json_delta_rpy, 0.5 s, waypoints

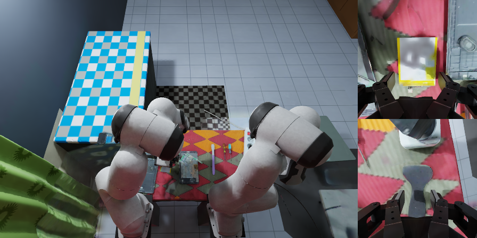R 176 -376 42, 0 0 -100, -28 -96 0, 42. L 245 70 18, -2 0 -100, 16 99 0, 69. Camera -118 20 1156, 49 -2 -87, -1 -100 1

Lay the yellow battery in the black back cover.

{"right": {"position": {"x": 0.2, "y": -0.1, "z": 0.0}, "rotation": {"roll": 0.0, "pitch": -0.1, "yaw": 0.0}}, "left": {"position": {"x": 1.8, "y": 0.7, "z": -3.1}, "rotation": {"roll": -0.3, "pitch": -0.9, "yaw": 0.2}, "grip": 0.81}}
